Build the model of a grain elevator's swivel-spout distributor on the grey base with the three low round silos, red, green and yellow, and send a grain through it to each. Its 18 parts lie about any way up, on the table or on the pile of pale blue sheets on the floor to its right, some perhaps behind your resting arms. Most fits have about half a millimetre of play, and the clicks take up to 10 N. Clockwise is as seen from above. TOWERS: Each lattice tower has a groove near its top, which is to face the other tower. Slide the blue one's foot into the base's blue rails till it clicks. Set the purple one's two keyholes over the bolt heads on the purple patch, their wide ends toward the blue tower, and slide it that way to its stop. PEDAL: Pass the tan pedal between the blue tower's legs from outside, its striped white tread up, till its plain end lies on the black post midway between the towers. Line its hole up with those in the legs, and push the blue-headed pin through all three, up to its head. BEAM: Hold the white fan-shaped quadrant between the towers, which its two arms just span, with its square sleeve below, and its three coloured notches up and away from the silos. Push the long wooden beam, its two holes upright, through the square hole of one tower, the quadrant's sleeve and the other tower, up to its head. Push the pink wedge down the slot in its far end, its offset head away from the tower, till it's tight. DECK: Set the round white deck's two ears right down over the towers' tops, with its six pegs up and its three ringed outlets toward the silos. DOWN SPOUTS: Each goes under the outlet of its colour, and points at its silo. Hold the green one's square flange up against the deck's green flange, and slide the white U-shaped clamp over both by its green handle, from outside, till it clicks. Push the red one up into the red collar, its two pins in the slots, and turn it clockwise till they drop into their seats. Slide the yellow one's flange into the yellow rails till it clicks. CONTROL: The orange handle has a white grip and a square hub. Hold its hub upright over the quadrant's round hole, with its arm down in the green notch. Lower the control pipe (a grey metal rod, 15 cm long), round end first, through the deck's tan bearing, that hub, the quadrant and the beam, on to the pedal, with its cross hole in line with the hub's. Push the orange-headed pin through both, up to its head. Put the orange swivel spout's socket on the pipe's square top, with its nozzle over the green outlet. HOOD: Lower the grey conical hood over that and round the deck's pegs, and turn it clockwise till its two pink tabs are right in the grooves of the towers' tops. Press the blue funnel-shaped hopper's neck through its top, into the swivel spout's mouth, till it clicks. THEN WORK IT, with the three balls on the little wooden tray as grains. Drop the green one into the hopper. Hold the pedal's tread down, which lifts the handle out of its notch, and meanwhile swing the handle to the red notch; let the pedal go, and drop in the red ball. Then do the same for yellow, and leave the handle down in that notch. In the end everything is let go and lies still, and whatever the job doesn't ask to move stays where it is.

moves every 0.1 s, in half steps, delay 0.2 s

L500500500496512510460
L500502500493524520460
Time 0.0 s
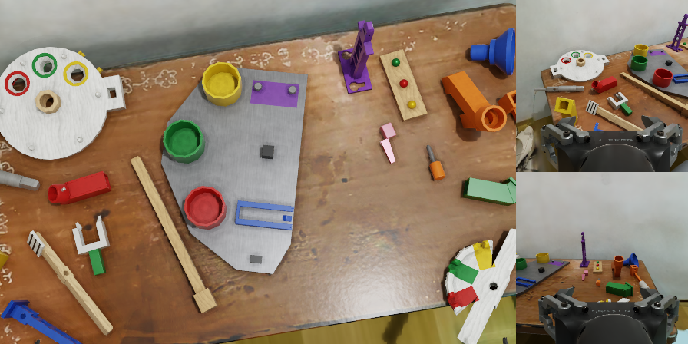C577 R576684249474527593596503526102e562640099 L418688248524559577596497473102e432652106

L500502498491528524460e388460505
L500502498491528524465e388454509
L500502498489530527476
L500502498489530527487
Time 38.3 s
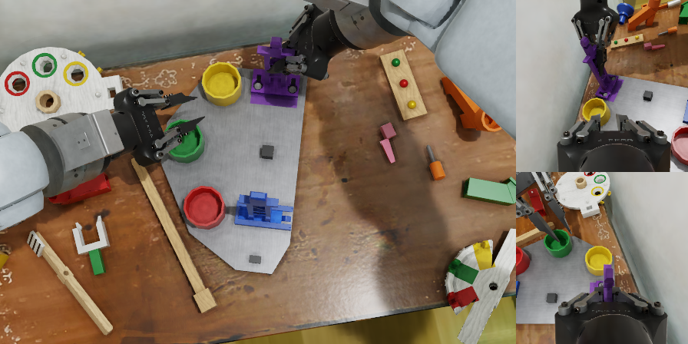C577 R499697331450586506511500599010e575591256 L475692316554571546535531411025e384582232

R500500498
R502506496e510510498
R504506498e512512497
R502506498
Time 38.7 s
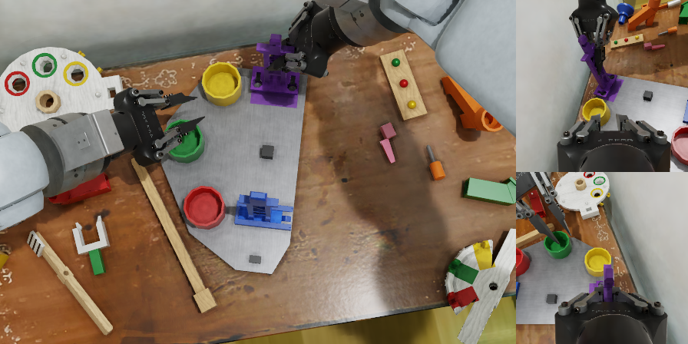C577 R498696332450586507511499599010e575590256 L475692316554571546535531411025e384582232

R500504500
hold
R498504496
R500504494
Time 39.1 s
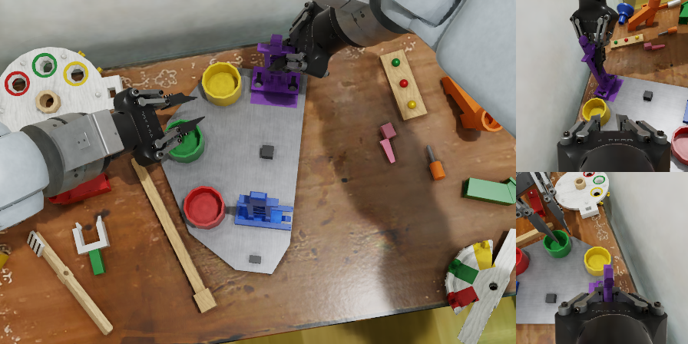C577 R499696332450586507512499599010e576592256 L475692316554571546535531411025e384582232

R502504492
R504504496
R506504500
R504506502
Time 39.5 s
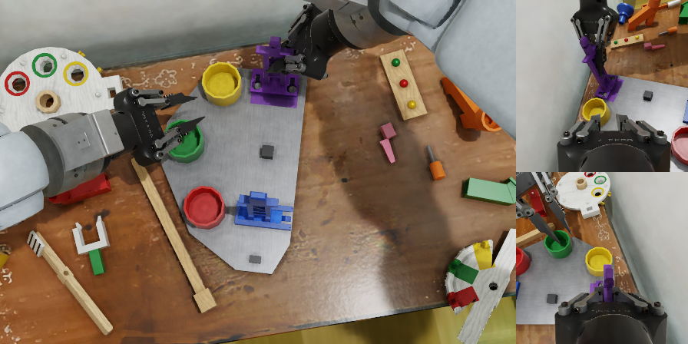C577 R498697331450586506511499599010e576592256 L475692316554571546535531411025e384582232

R502508500
R500510498
R500510498e506514498
R500510498e508512498
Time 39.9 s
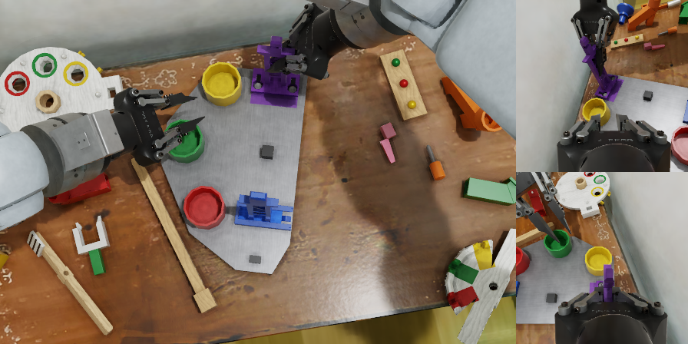C577 R499697332450586506511500599010e576593256 L475692316554571546535531411025e384582232

R500508500
R500510500
R500510498
R500508498
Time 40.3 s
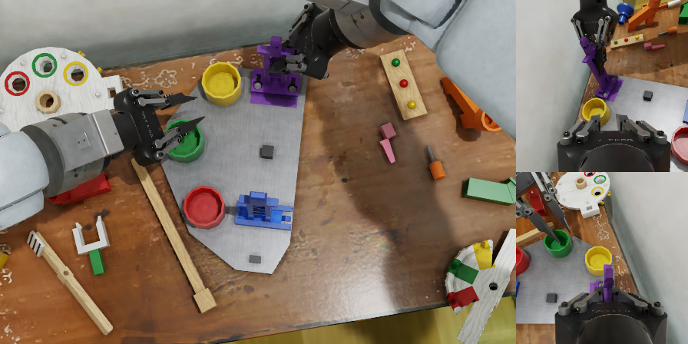C577 R499697332450586506511500599010e576594255 L475692316554571546535531411025e384582232

R500508498
R500510498
R500510498
R500508498
R500508498
R500510498
R500510498
R500508498
R500504498
R500498498
R500494498
R500490498
R502494500
R502500500
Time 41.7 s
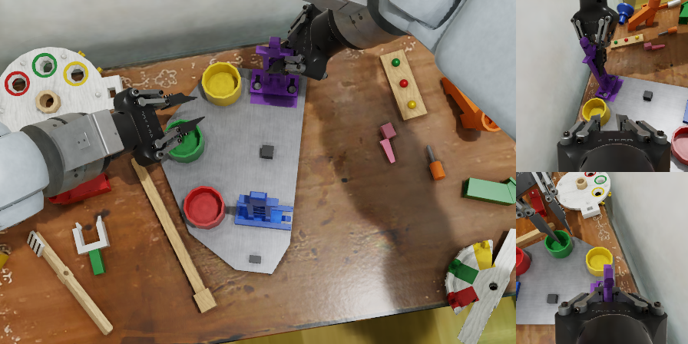C577 R498697331450586506511500599010e577593255 L475692316554571546535531411025e384582232

R502504500
R504506500
R504506500e508510498
R502504500e506510498
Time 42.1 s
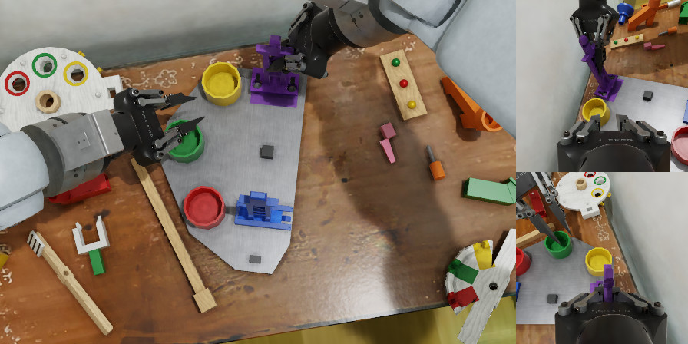C577 R498696332450586506511499599010e577593255 L475692316554571546535531411025e384582232

R498502498
R500504498
R502504496
R504504494
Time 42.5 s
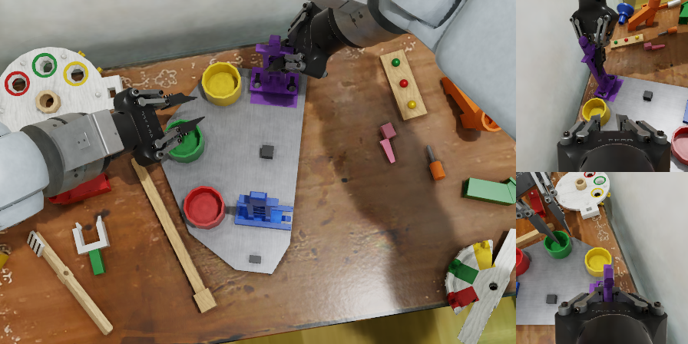C577 R498696332450586506511499599010e577594255 L475692316554571546535531411025e384582232

R506504498
R506504500
R504506502
R502508498
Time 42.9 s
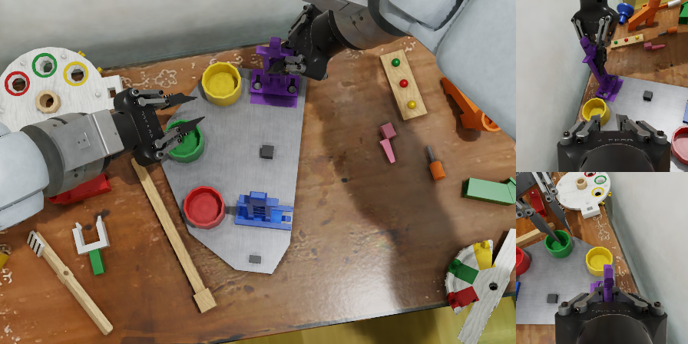C577 R498697331450586506511499599010e577594255 L475692316554571546535531411025e384582232

R500510498
R500510498
R500510498
R500508498
R500508498
R500510498
R500510498
R500508498
R500508498
R500510498
R500510498
R500508498
R500508498
R500510498
R500510498
R500502500
R498496502
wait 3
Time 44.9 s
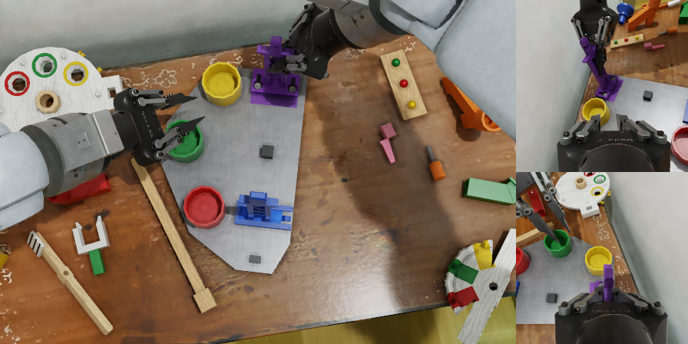C577 R498697332450586506511500599010e577595255 L475692316554571546535531411025e384582232

hold
R500498500
R502500498
hold
R502502496
R504504496
R504506496
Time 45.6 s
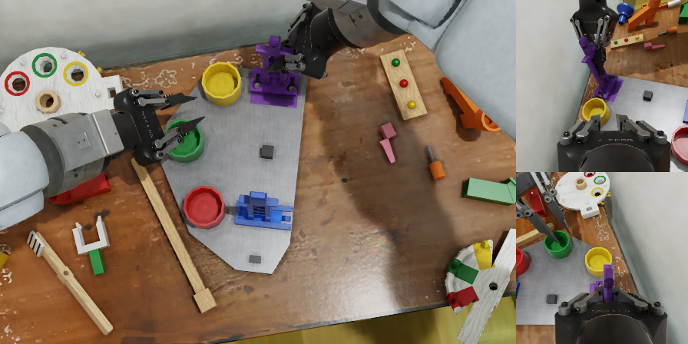C577 R498697332450586506511499599010e577594255 L475692316554571546535531411025e384582232

R504508498
R502510498
R502512498
R502514498
R502512498
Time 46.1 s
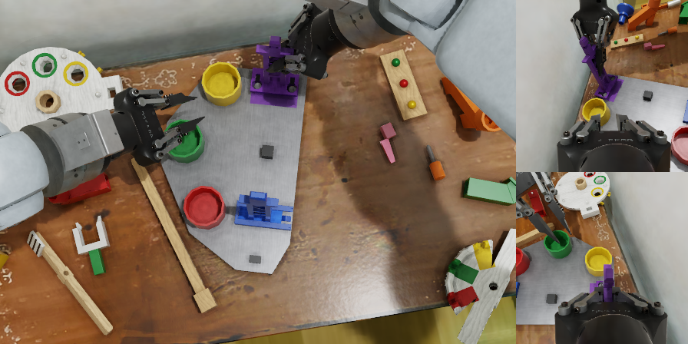C577 R498697332450586506511499599010e577594255 L475692316554571546535531411025e384582232

R502512498
R502512498
R502512498
R502512496
R502512496
R502512498
R502512498
R502512498
R502512496
R502512498
R502512498
R502512498
R502508498
R504502498502500500490
R504502496
R504504496
R502504498
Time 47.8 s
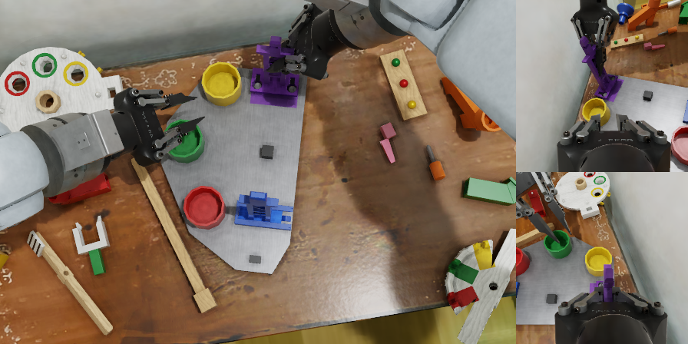C577 R498697331449586507511499599010e578595255 L475692316554571546535531411025e384582232

R504502498
R504502498
R504504498
R502502498
R504502498
R504504498
R504502498
R504502498
R504502498
R504502500
R504502500
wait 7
R502502500
hold
hold
hold
R502502502
hold
hold
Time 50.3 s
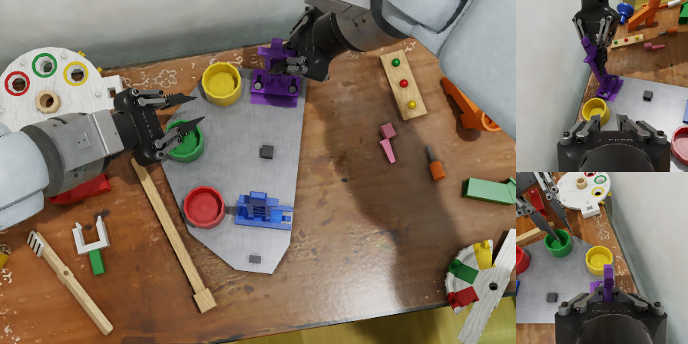C577 R499697331449586507511499599010e578594255 L475692316554571546535531411025e384582232

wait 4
R500502500
hold
R500502500
hold
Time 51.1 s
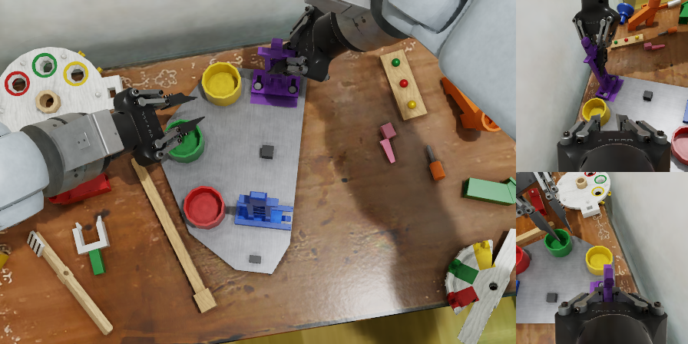C577 R499698331449586507511499599010e578595255 L475692316554571546535531411025e384582232

R500502500
R500502500
R500504500
hold
R500502498
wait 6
R498500500
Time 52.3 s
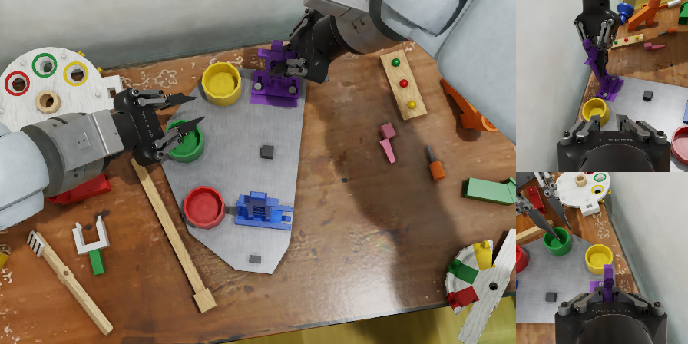C577 R499699331450586507511499599010e578595255 L475692316554571546535531411025e384582232

R498502500
R498502498
R496502494
R494500494
R492500492
R494500490
R498500490
R496500490
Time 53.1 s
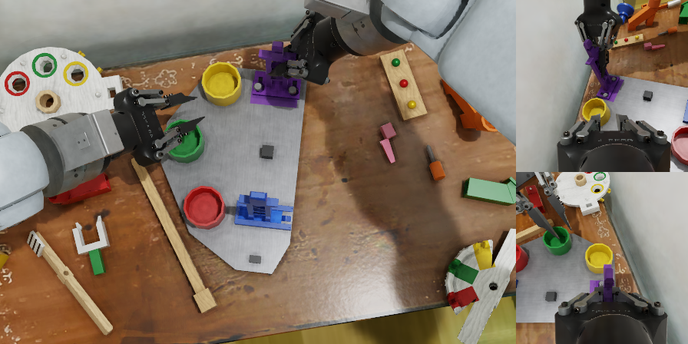C577 R499699331450586508512498599010e579595255 L475692316554571546535531411025e384582232

R494500490
R493500488
R493500486
R493502484
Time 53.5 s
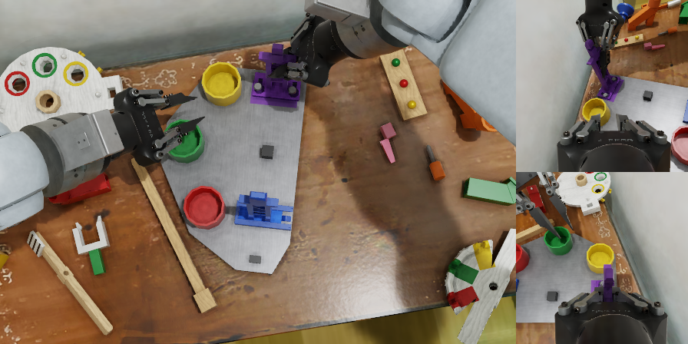C577 R499699330450586508512498599010e579595254 L475692316554571546535531411025e384582232

R491502480496498502490
R491502482
R489502484
R489502484
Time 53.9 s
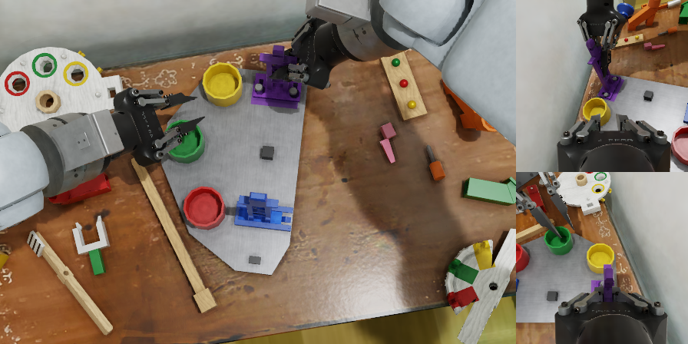C577 R499699330450586509512497599010e580595254 L475692316554571546535531411025e384582232

R489502484
R489502484
R489502484
R489502484
R489502486
R491502486
R491500488
R492502490
R492502490
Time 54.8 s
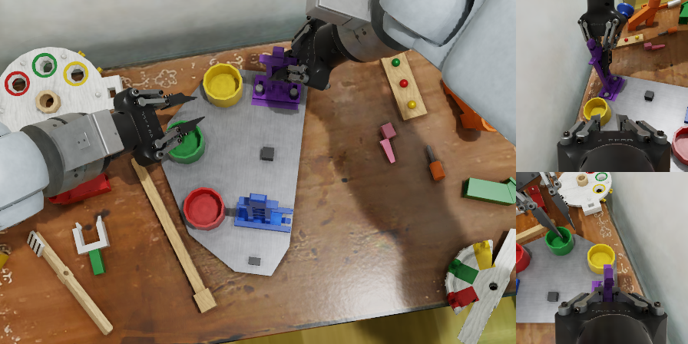C577 R499699329450586508512498599010e580595254 L475692316554571546535531411025e384582232

R492502490
R492502490
R492500490
R492500490
R494502490
R494502492
R494500492
R494500498
R496500500
R496500500
R496500500
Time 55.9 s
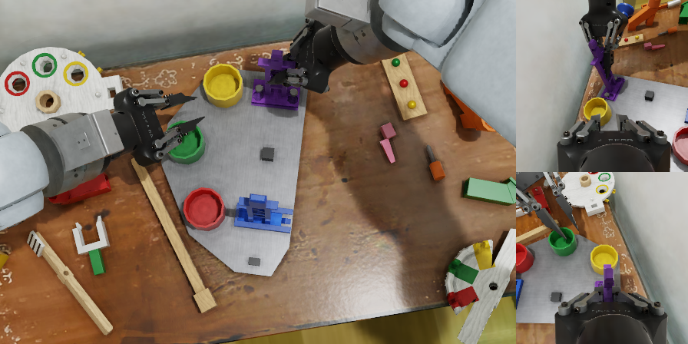C577 R499699328449586506512499599010e580595254 L475692316554571546535531411025e384582232

R496500500
R496500500
R496500500
R496500500
R496500500
R496500500
R496500496
R496502494
R496502492
R496502490498502500490
R496502492
R496502494
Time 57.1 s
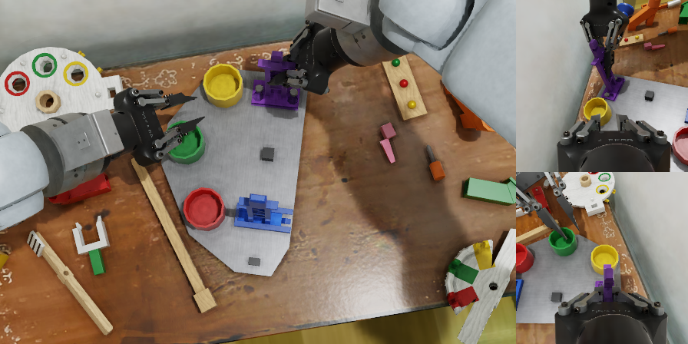C577 R499699328449586507512499599010e581594254 L475692316554571546535531411025e384582232

R498500496
R498500496
R498502496
R498502496
R498500496
R498500496
R498502496
R498502496
R498500496
R498500496
R498502496
R498500498
R498498500
R498498500500500500517
R498500500500500500516
R500500500500500500514
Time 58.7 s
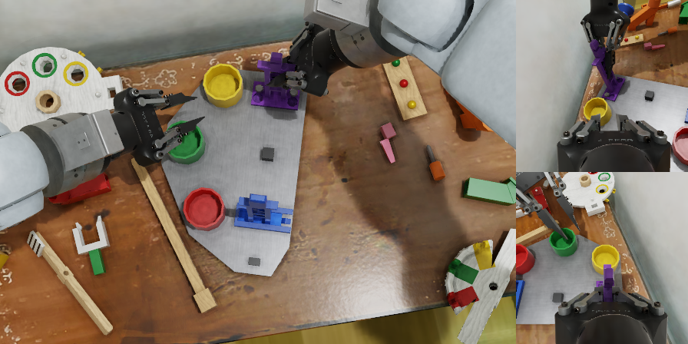C577 R498699327449586507513500599011e581594254 L475692316554571546535531411025e384582232

R504498508
R506498510
R506498510
R506498510
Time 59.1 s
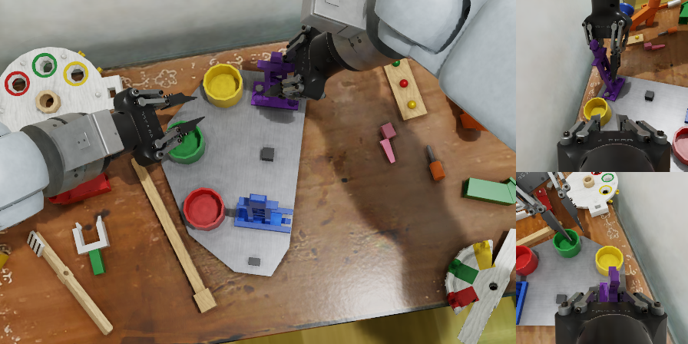C577 R498699326449586505512501599025e581594254 L475692316554571546535531411025e384582232

R507498512
R507498512
R507498512
R507498512
R507498512
R504498508
R504498506
R502498504
R502498504
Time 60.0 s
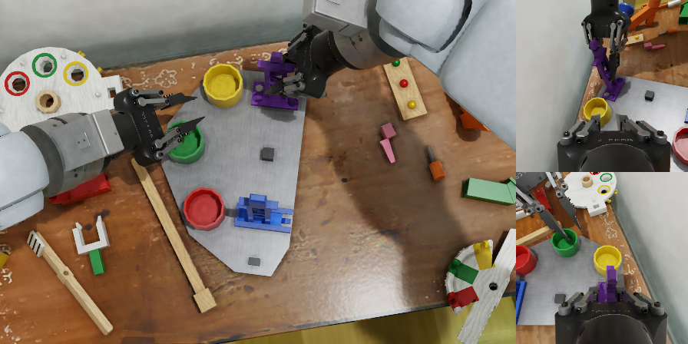C577 R498699327449586506512500599025e581594254 L475692316554571546535531411025e384582232

R502498504
R502498504
R502498504
R502498502
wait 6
R516476499 L483504479496514506508
R530450497 L466510460495528514508
R538434500 L448510458495532518506
R536434496 L446512457495532518500
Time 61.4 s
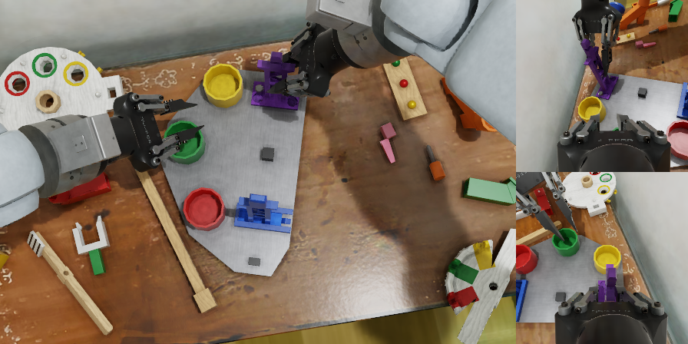C577 R500696326449586506513500599025e583593253 L474693313555573540527530408029e384580231

R545464482502504504500 L448510462497528516500
R556490467504510508500e586504452 L452508464497526514500
R552508459502510508500e582516450 L463506472496520510500
R544510456502510510500 L463506476496518510500
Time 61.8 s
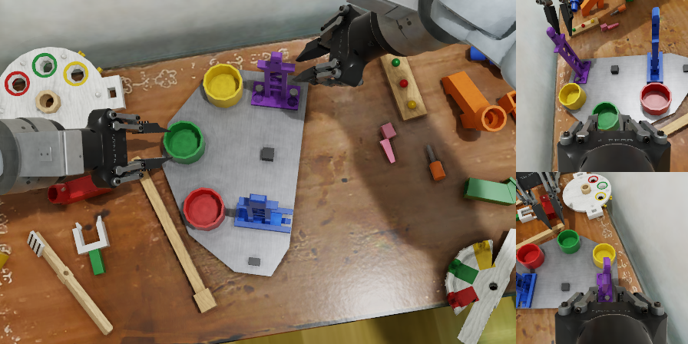C577 R509687325449585509515498599025e592587248 L464696304553581525502529404033e383576229

R546514454502512510500 L461506472497520512500
R558518451502512510500 L459506472497522512500
R534514466500506506500 L475502483498514506500e494500494
R534514466500508506500 L473504483498512508500e494500492
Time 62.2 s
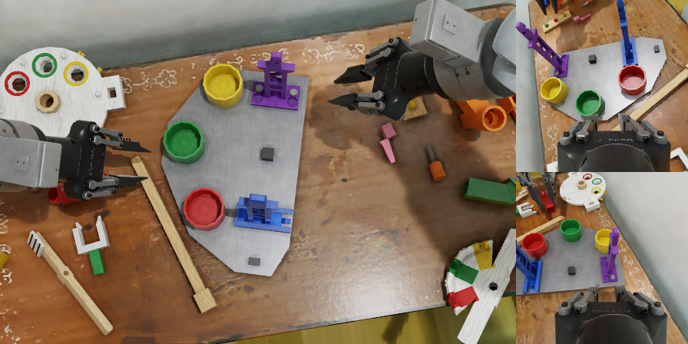C577 R520688318445582517524496597025e607589237 L457697297550585515485525404033e383573228

R542512464502510508500 L467504476496518510500
R562520455502514510500e562528425 L461504472496522510500
R537516468500508506500e540524450 L471502485498512506500
R534512466500508506500 L471502483496512508500
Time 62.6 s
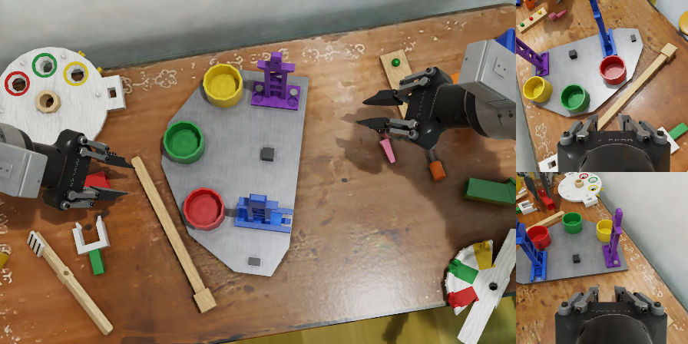C577 R530691312442579523531495595025e617591227 L451698293546589507471522407033e382572227

R542508466502510508500 L461504476496518510500
R562518457502514510500 L455504474497522512500
R539516468500508506500 L469502483498514506500
R539514468500508506500 L471502485498514506500
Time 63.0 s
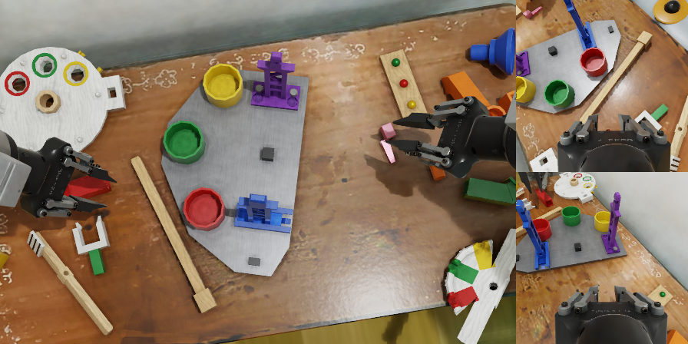C577 R539693306440575528538495592025e625594216 L444699288540592500459518411033e383571226

R546510466504510508500 L461504478496518510500
R566520457502514508500 L453504474497520512500
R539516468500508506500 L469500485498512508500
R539514472500508506500e516514451 L467500484498514508500
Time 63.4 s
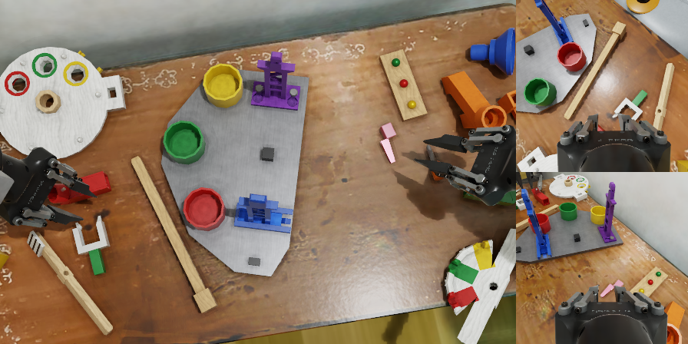C577 R549695300439571535545495589025e630596204 L437699284534594493447513416033e383569226

R547512468502510508500e517514439 L459500478496520510500
R564518457502514508500 L451502476495522512500
R539512470500508504500 L469502487498512508500e492506494
R539512472500508504500 L467500488498512506500e490508490
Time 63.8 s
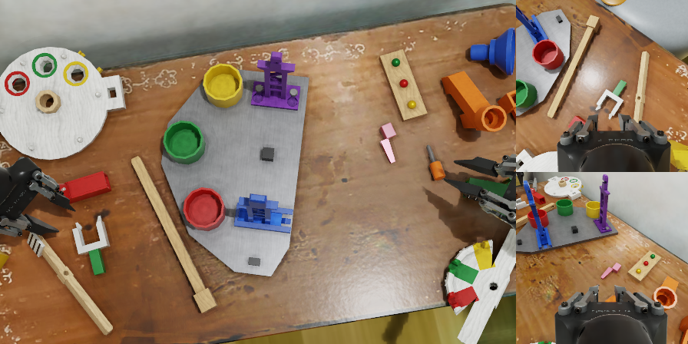C577 R558697294438568540551495586025e634598193 L430700279527596488436508423033e383568225

R549510468502510508500 L461500478496518508500
R568520457502514508500 L453500476497522512500
R545516472500508504500 L469500485496514508500
R545516472500508504500 L490500494
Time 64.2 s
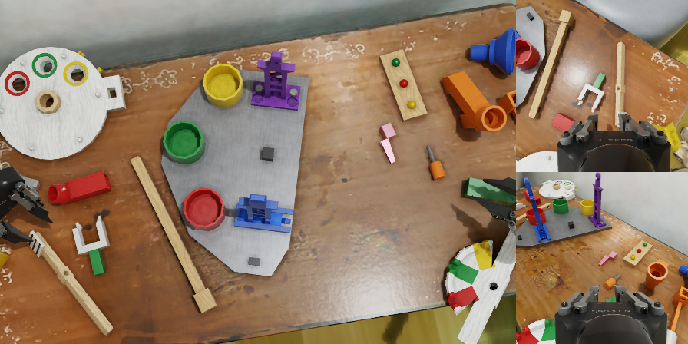C577 R568698288438564546557496582025e636597184 L422700276519597483427502431033e382568225

R551510470502510508500 Le490510492
R572520456500514508500 Le488512491
R547516472500510504500
R545516472500510504500
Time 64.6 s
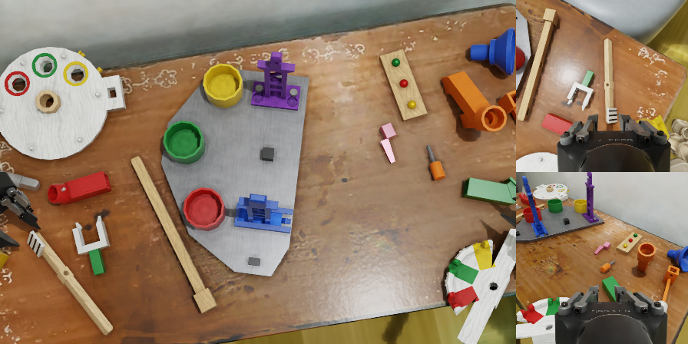C577 R577700283439560551562497578025e636597177 L419700275516597481424499435033e382568224

R551512470502510508500
R572520456500514508500
R549516470500508504500
R547516470500508504500
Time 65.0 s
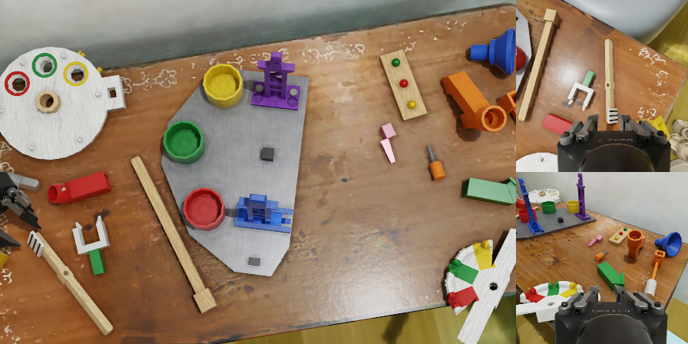C577 R587702277440556557568498574025e637596171 L419700275516597481424500434033e381569224

R553512469502510506500 Le490508492
R568520459500512506500 Le490510490
R547516470500508504500
R539514476500506502500
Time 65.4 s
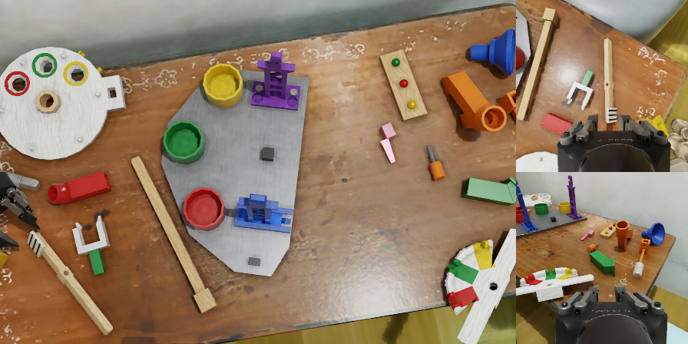C577 R597703272441552562572500569025e636595168 L419700275515597481425499434033e381570223

R535508480500506504500
R537512478498506504500
R529510481500506502500
R523510483
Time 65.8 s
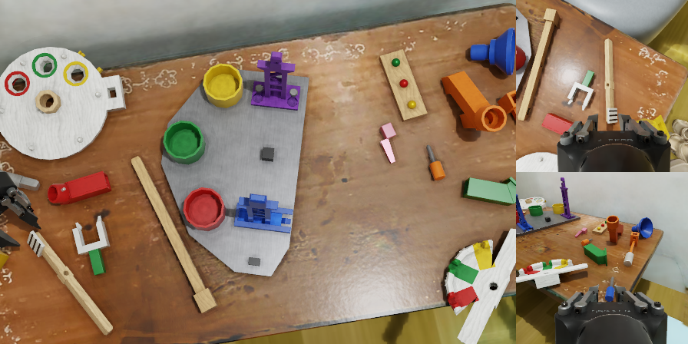C577 R604705268443550565576501565025e636594167 L419700275516597481425499434033e380571223

R519508487
R516506489500502502500 Le492508492
R512504491 Le490510492
R512506489498502502500
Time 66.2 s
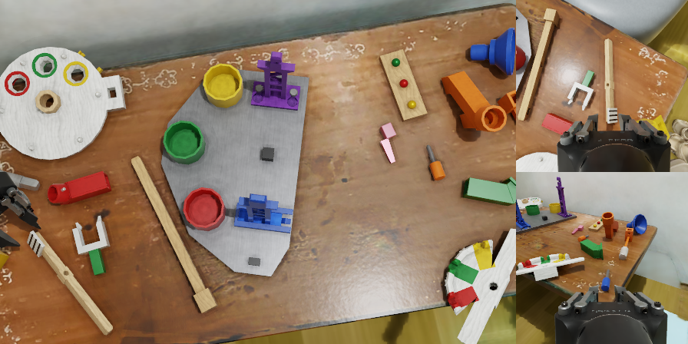C577 R608706265444549567577501564025e636594167 L419700275516597481424499434033e380571223

R512504493
R512504491
R508504494
R504504496
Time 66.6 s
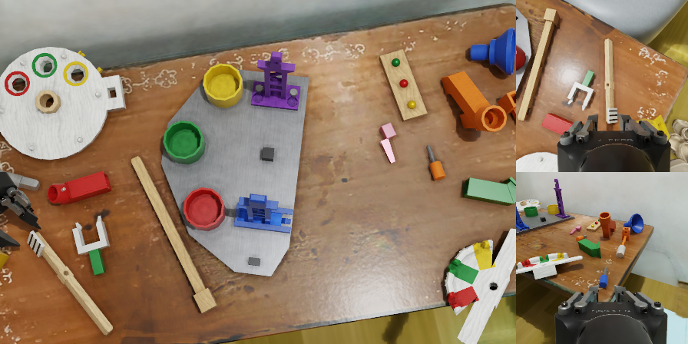C577 R611706264444548568578503563025e636594167 L419700275516597481425499434033e379572222

hold
hold
hold
hold
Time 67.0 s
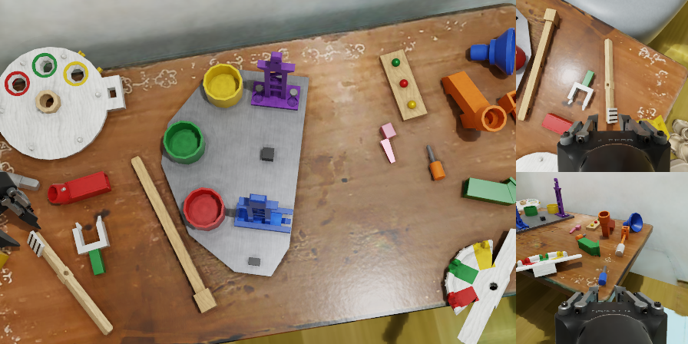C577 R611707263444548568578503563025e636594167 L419700275516597481425499434033e379572223

hold
L502530498
L502558496
L502548492
L502530498
L504524506e500518506
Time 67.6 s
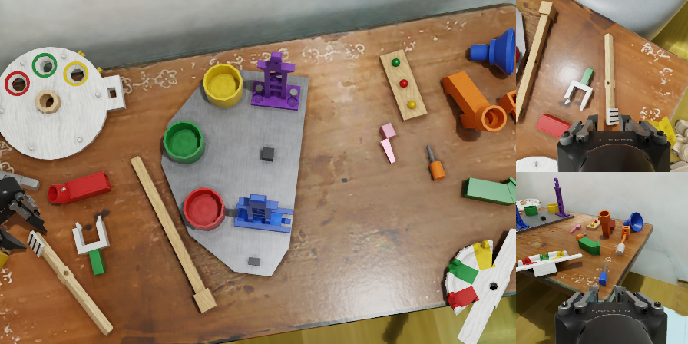C577 R611707263444548567578503563025e636594167 L419706274516597481425499434033e380575224

L508516506e500516506
L512506507
L513500511
L513500511
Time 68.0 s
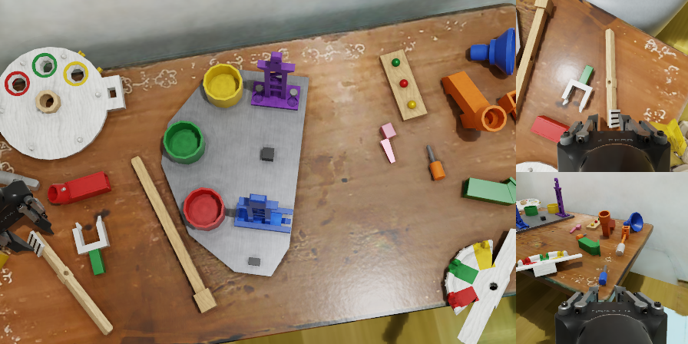C577 R611707263444548567578503563025e636594167 L420711275516597481425499434033e380578226

L513500511
L513500511
L510496498
L505494484
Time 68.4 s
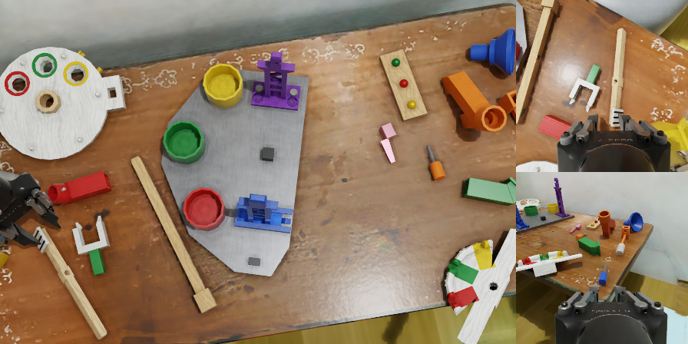C577 R611707263444548567578503563025e636594167 L422711277516597481425499434033e381578228

L503492478
L501496486
L502496490
L499496488e487502485
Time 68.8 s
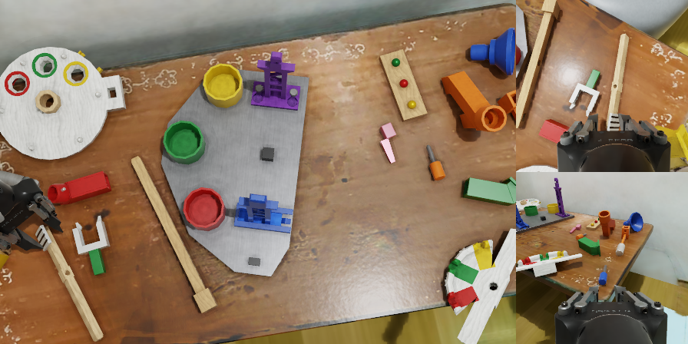C577 R611707263444548567578503563025e636594167 L423710275516597481425500434033e381578227

L499496486e485502483
L503496488
L505496488
L504496490
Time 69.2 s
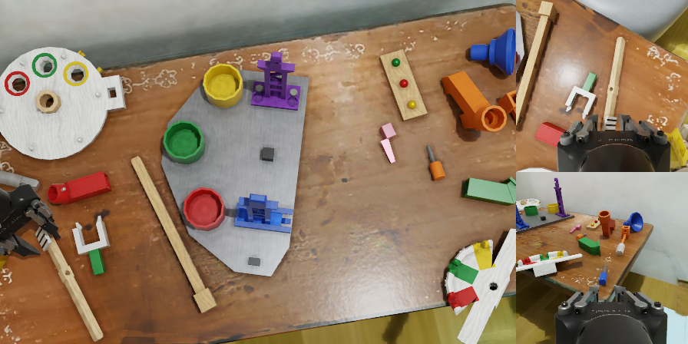C577 R611707263444548567578503563025e636594167 L423709273516597481425499434033e379578225

L502496494
hold
hold
hold
